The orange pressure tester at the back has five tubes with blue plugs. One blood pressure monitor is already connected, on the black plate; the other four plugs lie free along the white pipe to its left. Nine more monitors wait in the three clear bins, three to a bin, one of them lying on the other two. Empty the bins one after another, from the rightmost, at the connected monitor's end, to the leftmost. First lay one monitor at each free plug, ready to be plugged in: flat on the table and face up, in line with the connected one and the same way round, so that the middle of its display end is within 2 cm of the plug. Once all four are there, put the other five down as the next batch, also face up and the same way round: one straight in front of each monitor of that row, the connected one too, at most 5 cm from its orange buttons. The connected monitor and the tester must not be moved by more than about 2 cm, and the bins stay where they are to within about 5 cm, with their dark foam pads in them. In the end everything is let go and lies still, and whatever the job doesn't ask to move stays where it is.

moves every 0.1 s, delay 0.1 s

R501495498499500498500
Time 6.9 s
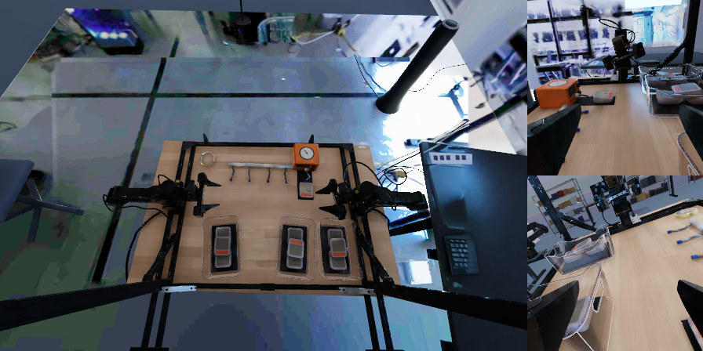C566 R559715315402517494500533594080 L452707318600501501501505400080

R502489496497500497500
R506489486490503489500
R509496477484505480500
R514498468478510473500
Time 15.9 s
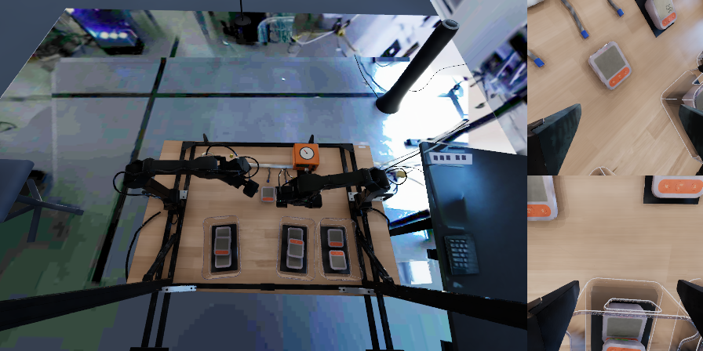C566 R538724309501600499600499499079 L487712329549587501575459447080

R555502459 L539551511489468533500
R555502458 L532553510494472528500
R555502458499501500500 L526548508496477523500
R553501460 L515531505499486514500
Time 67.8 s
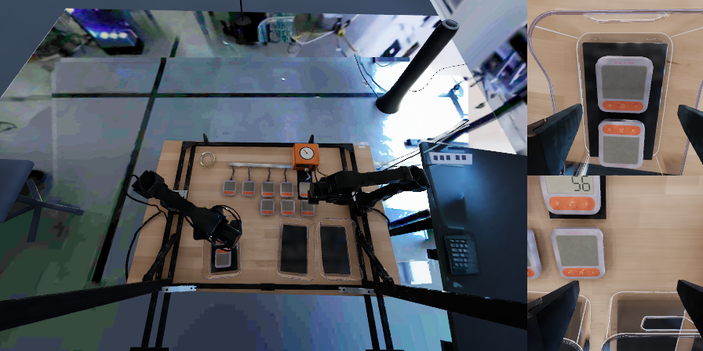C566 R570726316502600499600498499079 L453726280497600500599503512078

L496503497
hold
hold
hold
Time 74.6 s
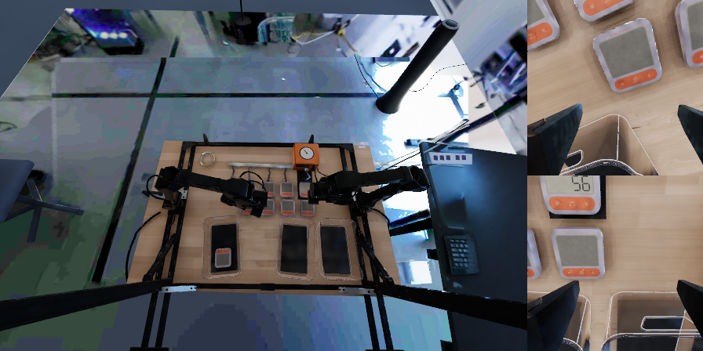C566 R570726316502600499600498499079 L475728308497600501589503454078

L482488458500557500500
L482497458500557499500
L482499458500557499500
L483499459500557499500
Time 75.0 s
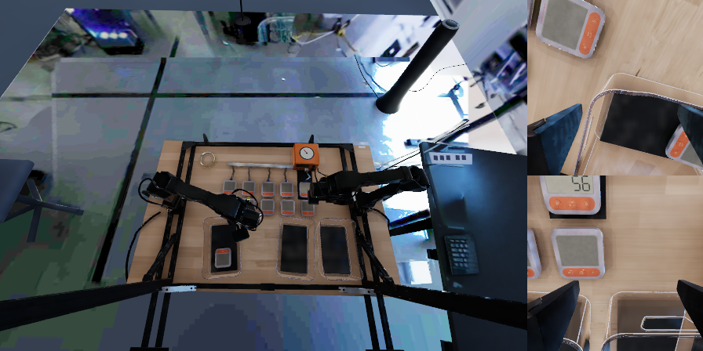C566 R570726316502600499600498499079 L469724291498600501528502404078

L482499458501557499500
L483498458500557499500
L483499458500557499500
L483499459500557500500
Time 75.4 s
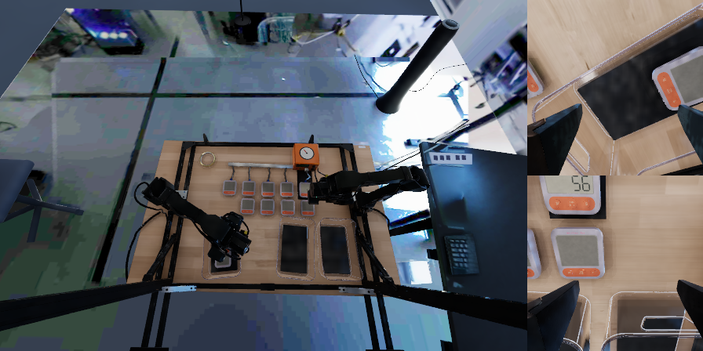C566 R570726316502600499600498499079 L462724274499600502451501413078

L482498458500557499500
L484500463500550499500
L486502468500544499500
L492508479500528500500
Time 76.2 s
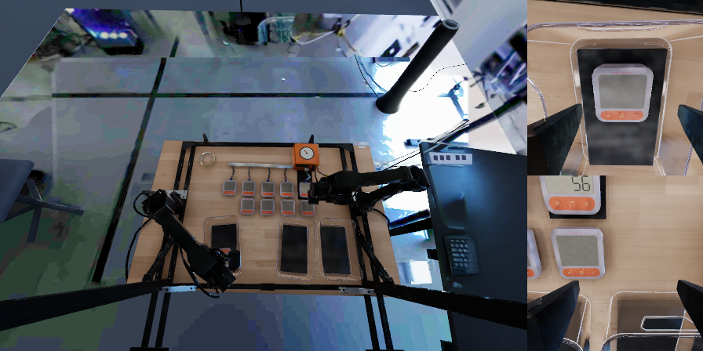C566 R570726316502600499600498499079 L454728254499600502400500490078

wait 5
L502504502
L503510506
L504522507500499500500
L503531505
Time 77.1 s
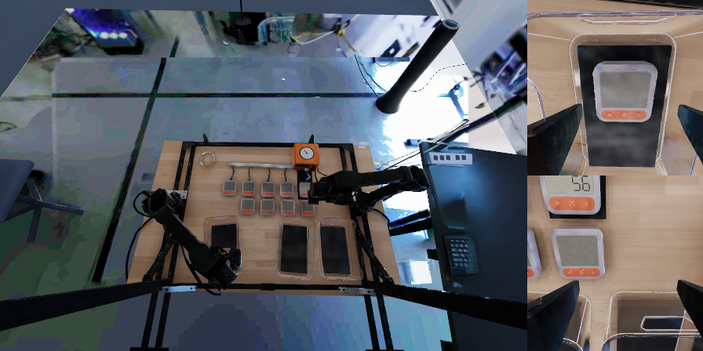C566 R570726316502600499600498499079 L455731255499600502401500489078

L502532503
L501528500
L501518500
L500510500
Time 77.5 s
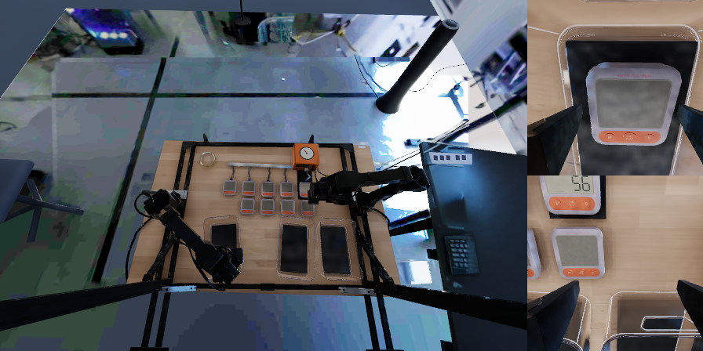C566 R570726316502600499600498499079 L455742257500600502401500488078

L500504500500500500477
L500502501500500500477
L500500500500500500486
L500499500500500500487
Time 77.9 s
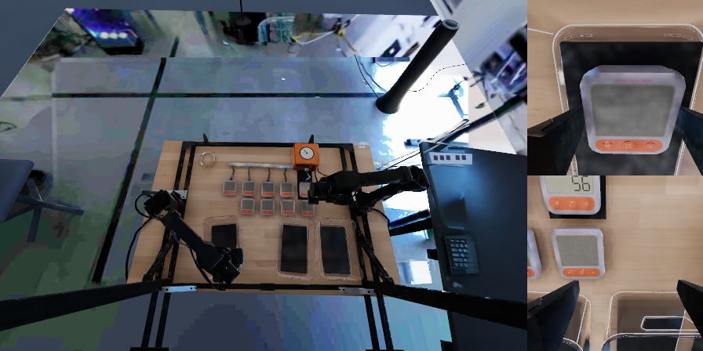C566 R570726316502600499600498499079 L455743257500600502401500489070

L500486500500500500487
L500474501500500500487
L500458501
L500450500
L500454500
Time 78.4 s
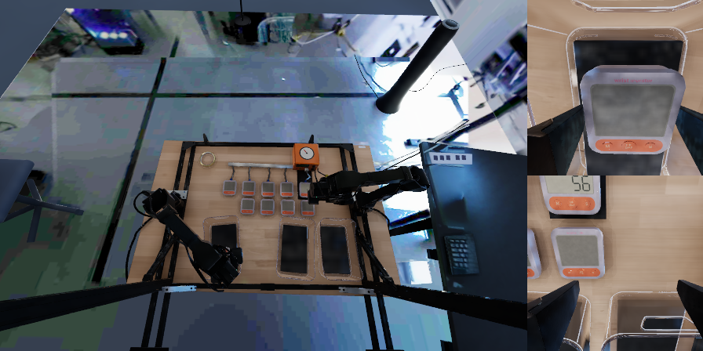C566 R570726316502600499600498499079 L456732256500600502401500488070

L500464501
L501481501
L500494499
hold
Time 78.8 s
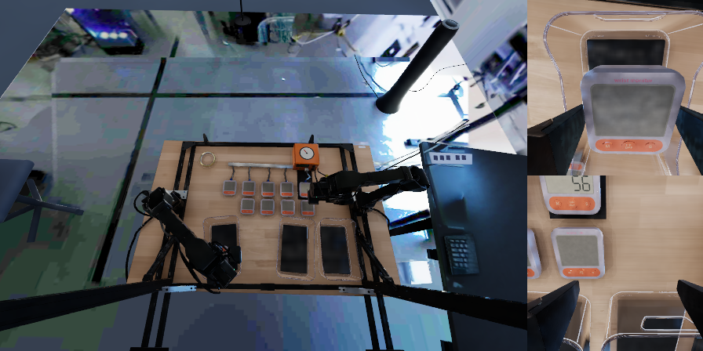C566 R570726316502600499600498499079 L456720257500600502401500488070

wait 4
L500500502500497500490
L500500504500494500490
L500501514500481500490
L500500523500469501490
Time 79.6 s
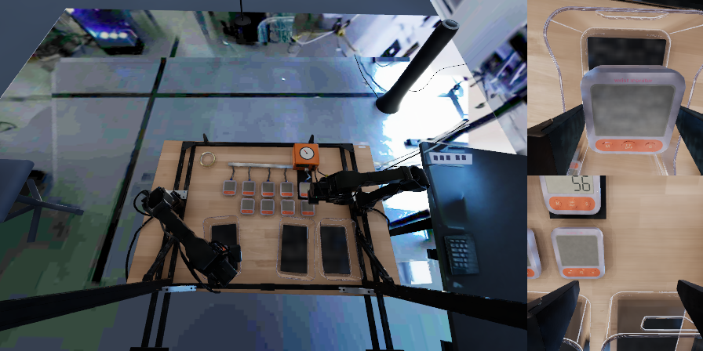C566 R570726316502600499600498499079 L455720258500600502402500482070

L501501533500455501490
L501500538500447501490
L500501541500443500490
L500501541500443501490
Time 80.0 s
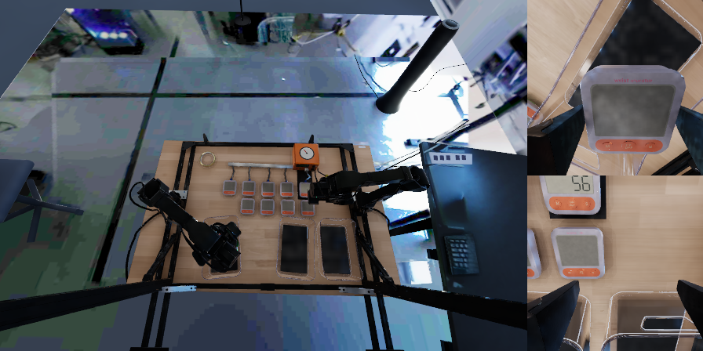C566 R570726316502600499600498499079 L455720271499600502432500427070

L501501541500443501490
L500501541500443500490
L500500541500443500490
L500500541500443500490
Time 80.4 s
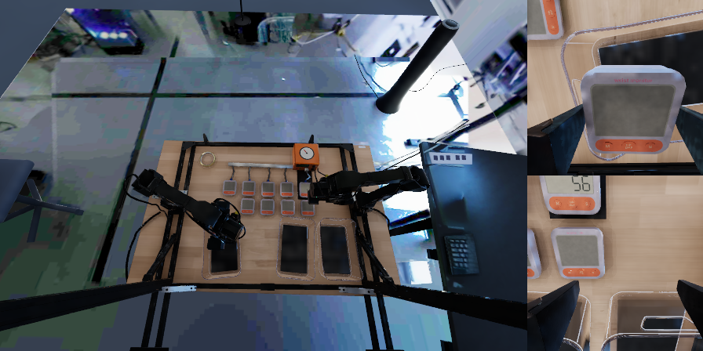C566 R570726316502600499600498499079 L455720288498600501505502400070

L500501542500443501490
L500501542500443501490
L500500541500443500490
L500500540500443500490
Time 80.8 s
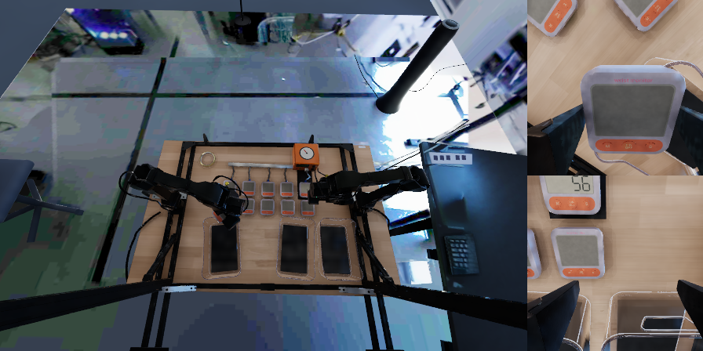C566 R570726316502600499600498499080 L454720304497600501575503434070

L500504535500452500490
L500508530500459500490
L500523517500476500490
L500536509500488500490
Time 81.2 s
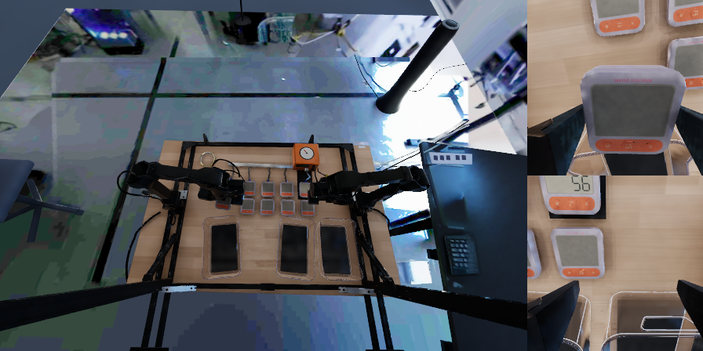C566 R570726316502600499600498499080 L454723317497600500600503491070

L500544503500496500490
L500545501
L500540499
L500536500
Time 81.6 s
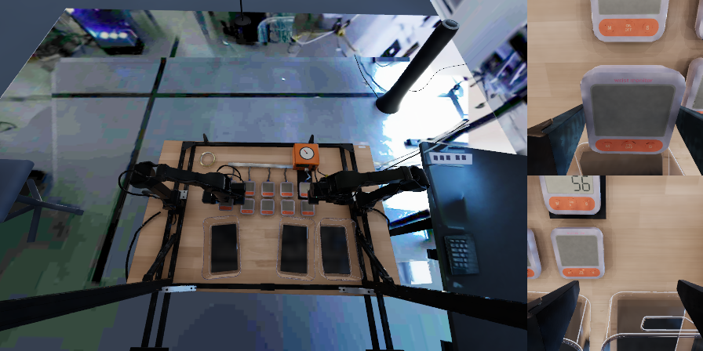C566 R570726316502600499600498499080 L454739318498600500600502498070

L501526500
L499520500
L501510500
L500505500
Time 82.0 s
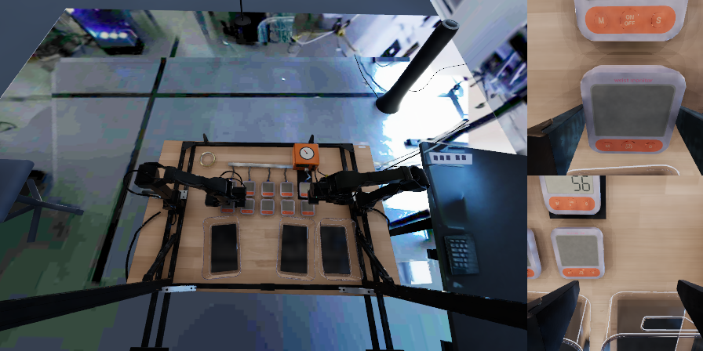C566 R570726316502600499600498499080 L454749318498600500600502498070

hold
hold
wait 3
L500501500500500501514
L500500500500500501510
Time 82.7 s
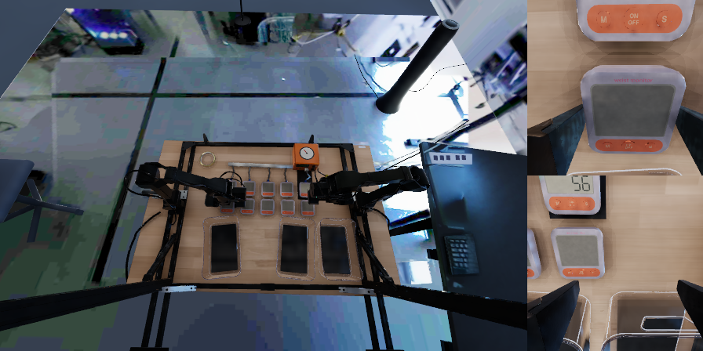C566 R570726316502600499600498499080 L454750318497600500600503498070

L500499500500500500508
L500498500
L498486500
L496474500
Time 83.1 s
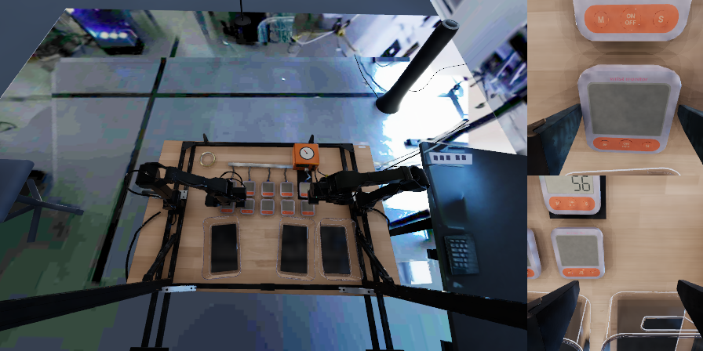C566 R570726316502600499600498499080 L454749318498600500600502498078

L483458501
L470450501
L462456501
L460466501
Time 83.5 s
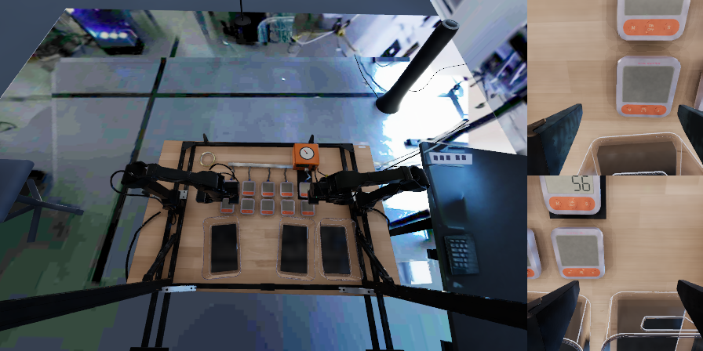C566 R570726316502600499600498499080 L446732318497600500600503498078

L474483501
L486494501
L496499500
hold
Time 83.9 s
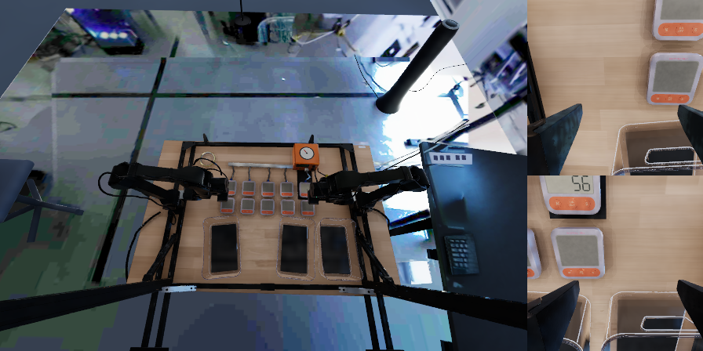C566 R570726316502600499600498499080 L437725319498600500600502498078

hold
hold
hold
hold
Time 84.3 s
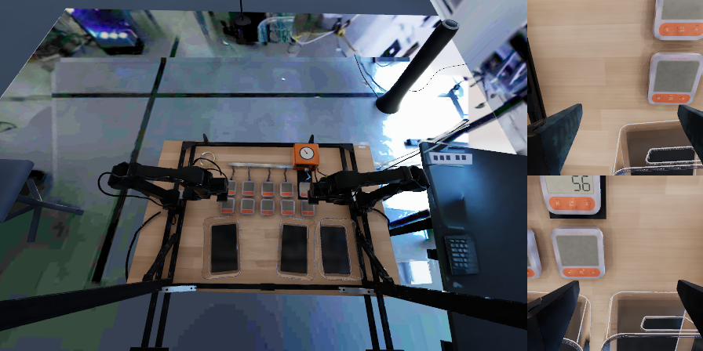C566 R570726316502600499600498499080 L437725319498600500600502498078

hold
hold
hold
hold
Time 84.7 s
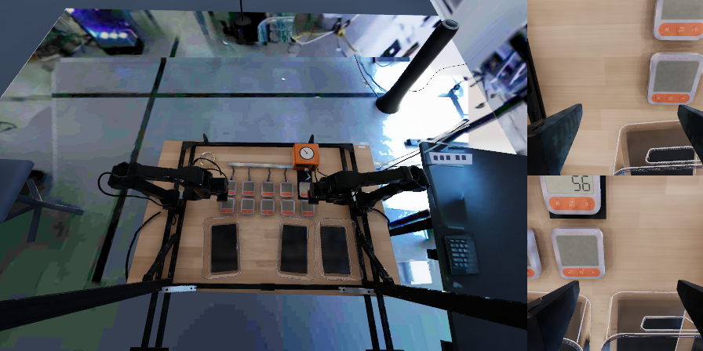C566 R570726316501600499600498499080 L437725319498600500600502498078

hold
hold
hold
hold
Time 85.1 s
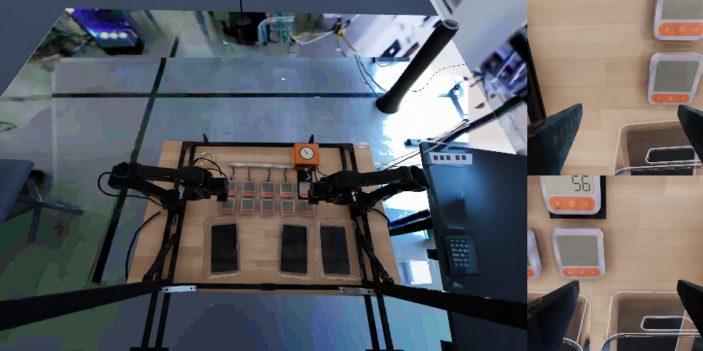C566 R570726316501600499600499499080 L437725319498600500600502498078

done
